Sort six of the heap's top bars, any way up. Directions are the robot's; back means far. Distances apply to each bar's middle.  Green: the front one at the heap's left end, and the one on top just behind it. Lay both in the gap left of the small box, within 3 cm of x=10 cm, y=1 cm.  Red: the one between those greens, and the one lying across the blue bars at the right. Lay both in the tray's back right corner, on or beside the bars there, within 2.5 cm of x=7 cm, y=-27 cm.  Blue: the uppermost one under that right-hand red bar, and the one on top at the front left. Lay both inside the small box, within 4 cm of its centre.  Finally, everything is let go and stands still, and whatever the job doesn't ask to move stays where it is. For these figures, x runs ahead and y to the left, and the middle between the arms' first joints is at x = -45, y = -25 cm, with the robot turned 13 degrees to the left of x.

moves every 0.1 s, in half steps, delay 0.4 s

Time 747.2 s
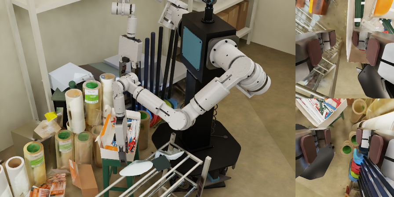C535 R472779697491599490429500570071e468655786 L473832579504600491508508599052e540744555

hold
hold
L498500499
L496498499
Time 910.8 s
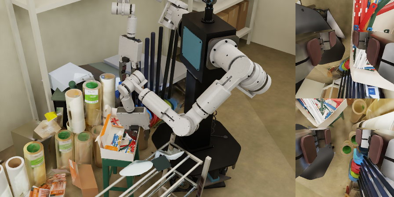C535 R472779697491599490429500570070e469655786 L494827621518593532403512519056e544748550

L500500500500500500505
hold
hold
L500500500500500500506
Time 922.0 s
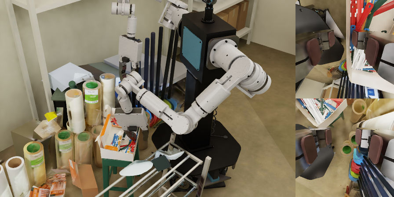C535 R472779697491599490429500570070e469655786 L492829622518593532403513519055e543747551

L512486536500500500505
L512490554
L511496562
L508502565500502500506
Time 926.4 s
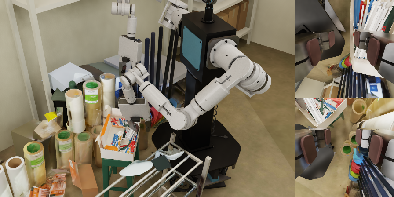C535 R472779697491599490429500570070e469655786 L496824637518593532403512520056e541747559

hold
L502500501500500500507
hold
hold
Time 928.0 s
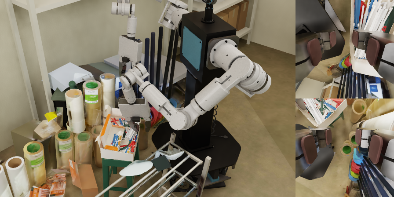C535 R472779697491599490429500570070e469655786 L496824637518593532403512520055e541747559

hold
hold
hold
L500500500500500500507
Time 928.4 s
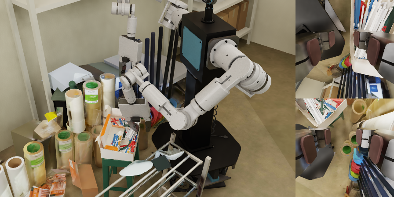C535 R472779697491599490429500570071e469655786 L496824637518593532403512520058e541747559

L500502483
L500504466
L498508459500498500507
L498508459
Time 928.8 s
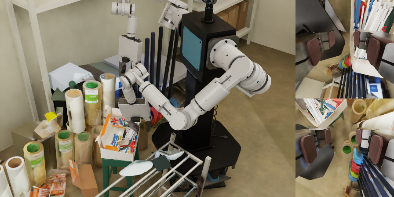C535 R472779697491599490429500570070e469655786 L496824637518593532403512520058e541747559

L501506475
L501502492
L500500500500500500507
hold
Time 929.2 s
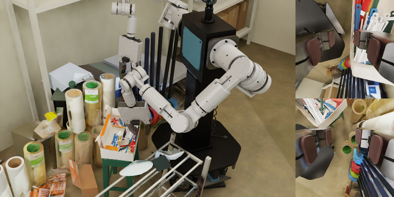C535 R472779697491599490429500570070e469655786 L495826630518593532403512519056e543748555

hold
hold
L500500500500500500505
L500500500500500500505
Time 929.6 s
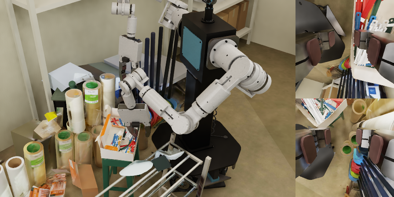C535 R472779697491599490429500570071e469655786 L495826628518593532403512519057e543748553

hold
hold
hold
L500500500500500500506
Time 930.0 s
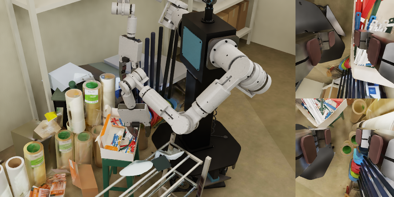C535 R472779697491599490429500570070e469655786 L495826628518593532403512519058e543748553

hold
hold
hold
L498500499500500500507
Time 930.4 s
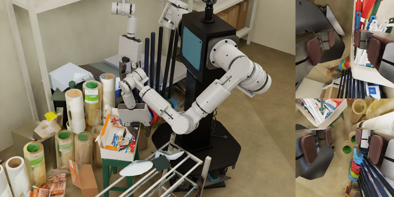C535 R472779697491599490429500570070e469655786 L495826628518593532403512519058e543748553

hold
hold
hold
L502500501500500500507
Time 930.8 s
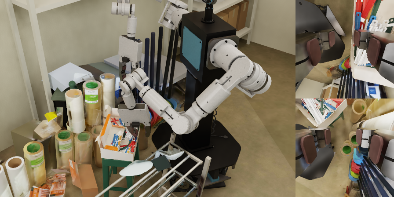C535 R472779697491599490429500570071e469655786 L495826628518593532403512519058e543748553

hold
hold
hold
L500500500500500500505
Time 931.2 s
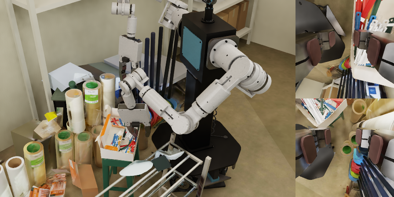C535 R472779697491599490429500570070e469655786 L495826628518593532403512519058e543748553

L500500500500500500505
hold
L498502499
L498504499
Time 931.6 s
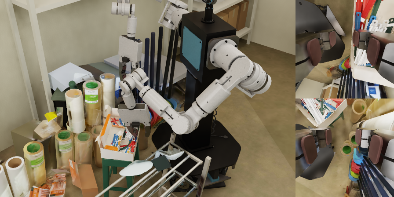C535 R472779697491599490429500570070e469655786 L495826628518593532403512519056e543748553

L500504500500500500506
hold
L500504500
L500504500
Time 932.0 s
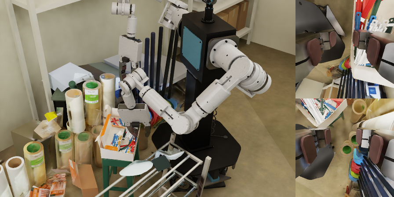C535 R472779697491599490429500570071e469655786 L495826628518593532403512519056e543748553

L500502500500500500507
L500502500
L500504500
L500504500500500500505
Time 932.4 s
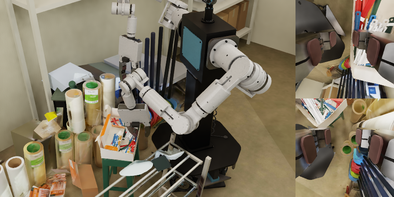C535 R472779697491599490429500570070e469655786 L495827628517593532402512519055e544749554

L500504500500500500506
hold
L500502500
L500504500500502500505
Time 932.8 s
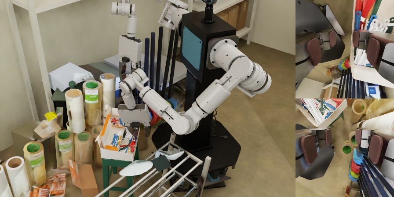C535 R472779697491599490429500570070e469655786 L495827628518593532402512519056e544749554

L500504500
L500502500
L500504500
L500504500
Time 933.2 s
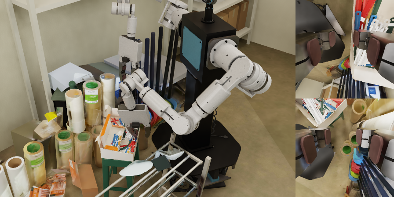C535 R472779697491599490429500570071e469655786 L495828629518593533403512519057e544749554

L500504500
L502504501
L502504501
L500500500
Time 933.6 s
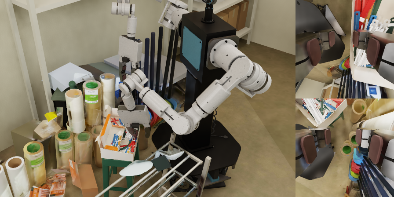C535 R472779697491599490429500570070e469655786 L495828629518593533403512520055e544749554

L500500500
L499494502
L499494502
hold
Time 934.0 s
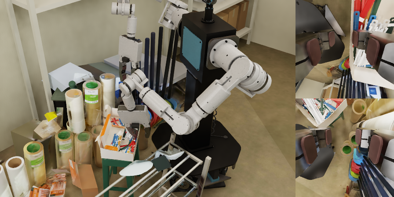C535 R472779697491599490429500570070e469655786 L495829629518593533403511520055e544749554

hold
L497500501
L496500501
L494500500
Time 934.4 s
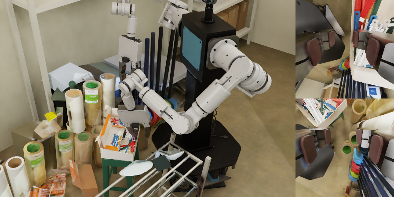C535 R472779697491599490429500570071e469655786 L495828629518593532403512519055e544749554

L494500500
L494498500
L496498501
L497500501
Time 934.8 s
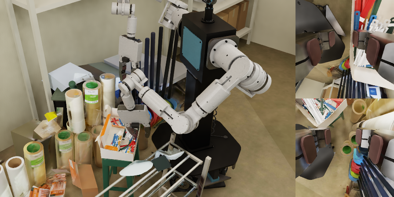C535 R472779697491599490429500570070e469655786 L495828629518593532403513520055e543749554

L496500501
L496500501
L496500501
L494500500
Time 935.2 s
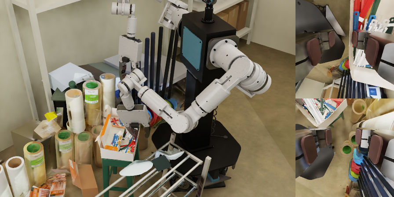C535 R472779697491599490429500570070e469655786 L495828629519593532403513520055e543748555

L494500500
L496498501
L496498501
L496500501
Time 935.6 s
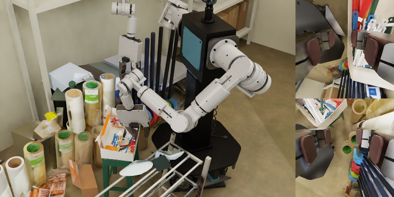C535 R472779697491599490429500570071e469655786 L494829629519593532403513520054e542747555

hold
hold
hold
hold
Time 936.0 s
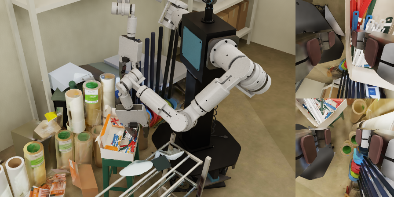C535 R472779697491599490429500570070e469655786 L493828629519593532403513520055e542747556

hold
hold
hold
hold
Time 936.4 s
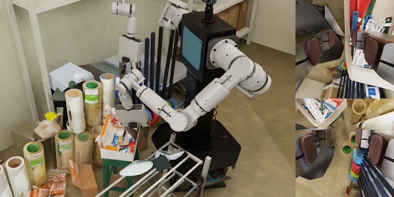C535 R472779697491599490429500570070e469655786 L493828629519593532403513520055e541747556

hold
hold
hold
hold
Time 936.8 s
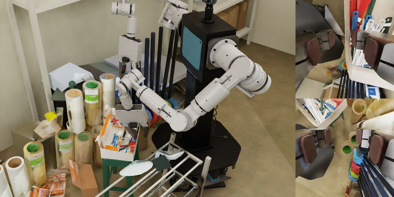C535 R472779697491599490429500570071e469655786 L493828629519593532403513520055e541747556

hold
hold
hold
hold
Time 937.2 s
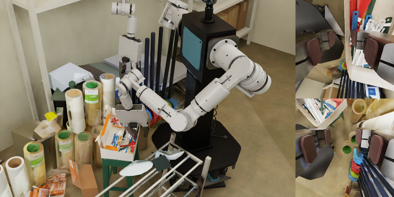C535 R472779697491599490429500570070e469655786 L493828629519593532403513520055e541747556

hold
hold
hold
hold
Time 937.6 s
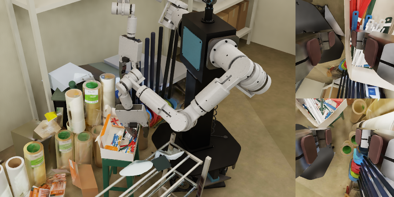C535 R472779697491599490429500570070e469655786 L493828629519593532403513520055e541747556

hold
hold
hold
hold
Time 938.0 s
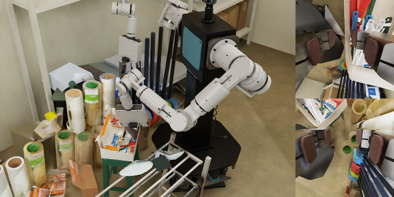C535 R472779697491599490429500570071e469655786 L493828629519593532403513520055e541747556

hold
hold
hold
hold
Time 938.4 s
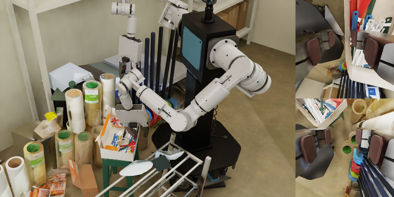C535 R472779697491599490429500570070e469655786 L493828629519593532403513520055e541747556

hold
hold
hold
hold
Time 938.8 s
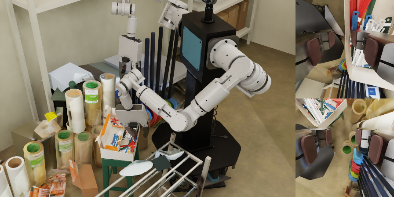C535 R472779697491599490429500570070e469655786 L493828629519593532403513520055e541747556

hold
hold
hold
hold
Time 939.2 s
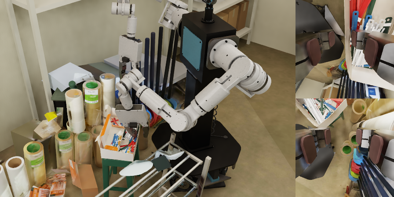C535 R472779697491599490429500570071e469655786 L493828629519593532403513520055e541747556

hold
hold
hold
hold
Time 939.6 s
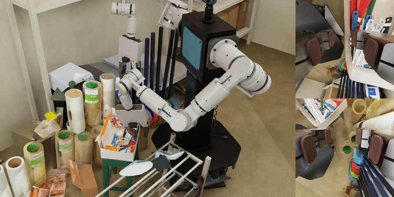C535 R472779697491599490429500570070e469655786 L493828629519593532403513520055e541747556

hold
hold
hold
hold
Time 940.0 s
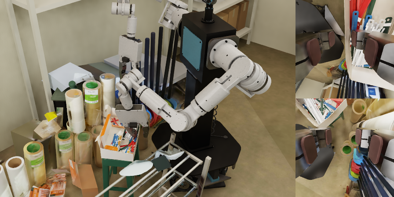C535 R472779697491599490429500570070e469655786 L493828629519593532403513520055e541747556

hold
hold
hold
hold
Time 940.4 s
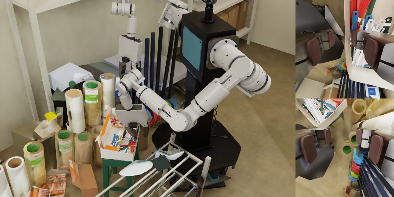C535 R472779697491599490429500570071e469655786 L493828629519593532403513520055e541747556

hold
hold
hold
hold
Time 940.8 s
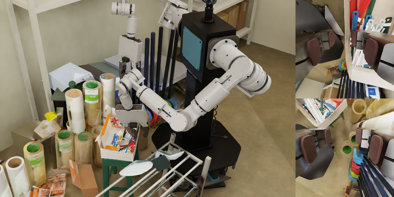C535 R472779697491599490429500570070e469655786 L493828629519593532403513520055e541747556

hold
hold
hold
hold
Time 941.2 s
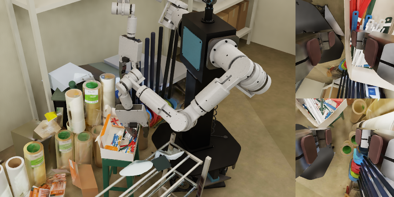C535 R472779697491599490429500570070e469655786 L493828629519593532403513520055e541747556

hold
hold
hold
L498500499
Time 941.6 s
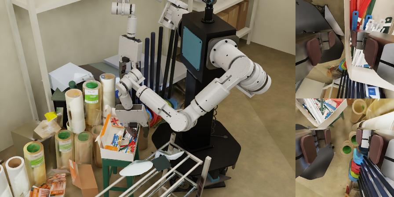C535 R472779697491599490429500570071e469655786 L493828629519593532403513520055e541747556

L496500501
L496498501
L496498501
L496500501
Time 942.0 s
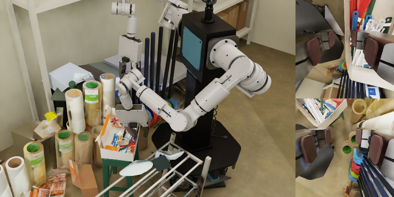C535 R472779697491599490429500570070e469655786 L493828629519593532403513520055e541746556

L496500501
L496498501
L496498501
L496498501
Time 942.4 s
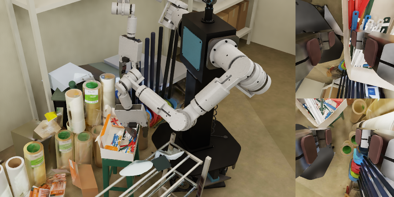C535 R472779697491599490429500570070e469655786 L492828629519593532403513520055e541746556

L496500501
hold
hold
hold
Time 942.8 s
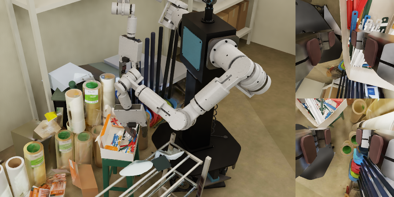C535 R472779697491599490429500570071e469655786 L491828629519593532403513520055e540745557

hold
hold
hold
hold
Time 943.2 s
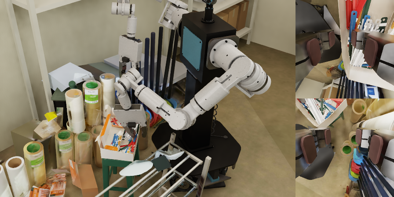C535 R472779697491599490429500570070e469655786 L490828629519593532403513520055e540745557

hold
hold
hold
hold
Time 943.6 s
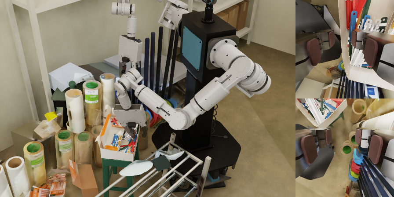C535 R472779697491599490429500570070e469655786 L490828629519593532403513520055e540745557

hold
hold
hold
hold
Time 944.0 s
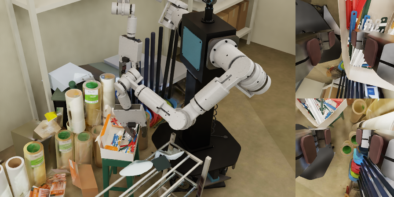C535 R472779697491599490429500570071e469655786 L490828629519593532403513520055e540745557

hold
hold
hold
hold
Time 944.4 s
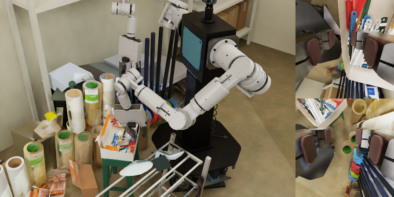C535 R472779697491599490429500570070e469655786 L490828629519593532403513520055e540745557

hold
hold
hold
hold
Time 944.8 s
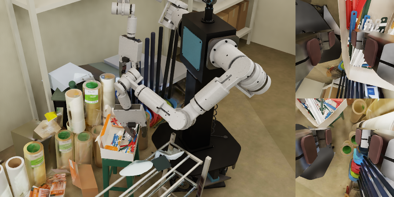C535 R472779697491599490429500570070e469655786 L490828629519593532403513520055e540745557

hold
hold
hold
hold
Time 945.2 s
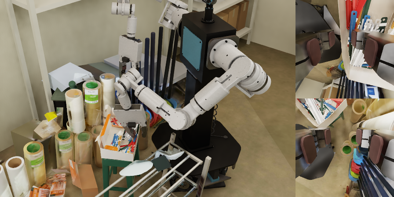C535 R472779697491599490429500570071e469655786 L490828629519593532403513520055e540745557

hold
hold
hold
hold
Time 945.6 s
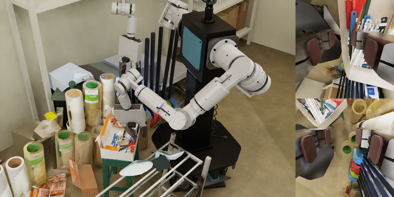C535 R472779697491599490429500570070e469655786 L490828629519593532403513520055e540745557

hold
hold
hold
hold
